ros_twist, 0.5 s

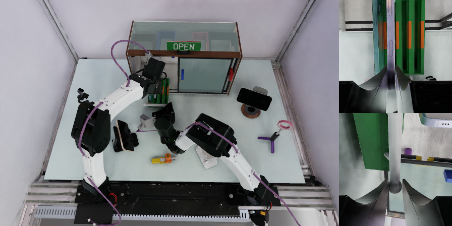R 403 33 54, 98 15 -15, 15 2 99, 19. L 449 101 131, 69 -2 -72, -4 -100 -1, 10. Camera -169 6 955, 51 2 -86, 2 -100 -2

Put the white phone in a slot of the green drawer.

right_twist: {linear: {x: 0.000, y: 0.000, z: -0.001}, angular: {x: 0.00, y: 0.00, z: 0.00}}
right_gripper: {position: 0.000}
left_twist: {linear: {x: -0.003, y: 0.002, z: -0.023}, angular: {x: 0.00, y: -0.01, z: 0.00}}
left_gripper: {position: 0.000}
